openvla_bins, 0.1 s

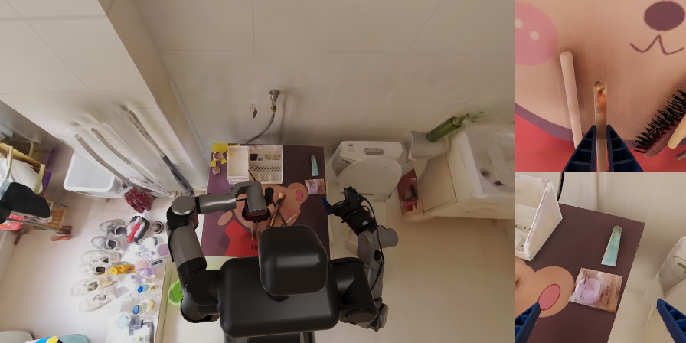R 335 101 1149, -30 -50 82, 93 -33 14, 101. L -1 232 1236, 1 46 89, 100 -4 1, 8. Camera 1273, -1 -37 -93

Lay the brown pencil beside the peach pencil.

128 128 128 128 128 128 255 129 129 132 128 128 128 0
